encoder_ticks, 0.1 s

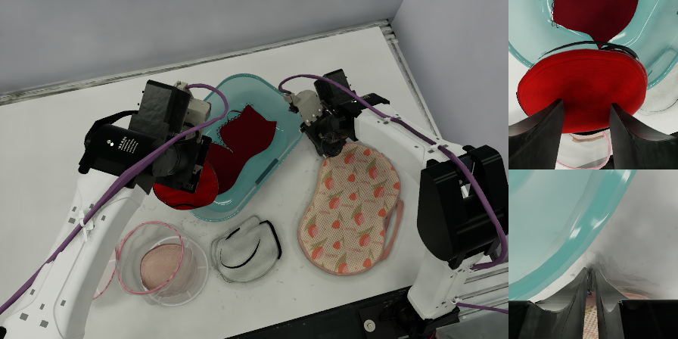R joints 8 119 82 -38 -7 -21, 410 -247 17, 25 14 -96, 48 -88 0, 9. L joints -32 115 114 -69 1 1, 367 81 180, 29 -18 -94, -53 -85 0, 44. Camera 141 -3 792, 32 -8 -94, -25 -97 0
2138,3399,2976,1621,1968,1813,9,1680,3362,3348,1266,2059,2056,44

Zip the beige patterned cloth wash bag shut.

2138,3399,2976,1620,1968,1813,0,1655,3488,3464,1385,2057,2046,0
